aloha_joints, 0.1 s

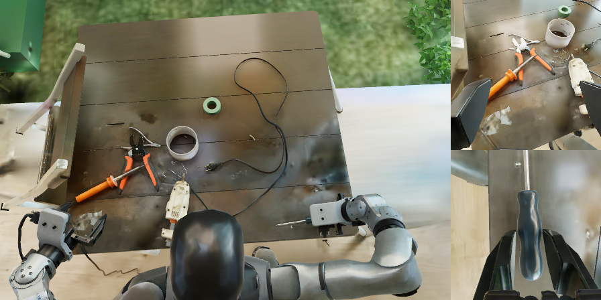R joints -8 -118 42 -9 33 -31 43, 151 -266 41, 0 35 -94, 100 6 2, 25. L joints 60 56 109 -31 -84 62 -47, 151 287 211, 78 -29 -55, -33 -94 2, 82. Camera 33 -22 976, 31 1 -95, -2 -100 -1
[1.042, 0.974, 1.907, -0.546, -1.462, 1.079, -0.823, 1.00, -0.134, -2.065, 0.729, -0.151, 0.570, -0.538, 0.748, 0.30]

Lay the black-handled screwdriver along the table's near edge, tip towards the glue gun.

[1.042, 0.974, 1.907, -0.546, -1.462, 1.079, -0.823, 1.00, -0.114, -2.054, 0.768, -0.116, 0.552, -0.570, 0.728, 0.00]
